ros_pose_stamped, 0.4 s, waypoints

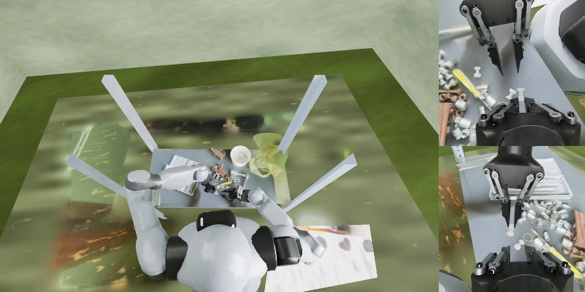R 357 -34 76, 32 65 -68, 90 -44 1, 26. L 372 20 74, -15 -21 -97, -82 57 0, 11. Camera -5 -11 1400, 49 -3 -87, -9 -100 -2
right_pose: {position: {x: 0.3566, y: -0.0340, z: 0.0762}, orientation: {x: -0.778, y: -0.486, z: -0.339, w: 0.208}}
right_gripper: {position: 0.0257}
left_pose: {position: {x: 0.3720, y: 0.0202, z: 0.0743}, orientation: {x: 0.460, y: -0.878, z: 0.060, w: 0.115}}
left_gripper: {position: 0.0107}

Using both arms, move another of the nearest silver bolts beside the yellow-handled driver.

right_pose: {position: {x: 0.3558, y: -0.0219, z: 0.0782}, orientation: {x: -0.775, y: -0.490, z: -0.336, w: 0.216}}
right_gripper: {position: 0.0272}
left_pose: {position: {x: 0.3758, y: 0.0178, z: 0.0803}, orientation: {x: 0.532, y: -0.837, z: 0.070, w: 0.107}}
left_gripper: {position: 0.0000}
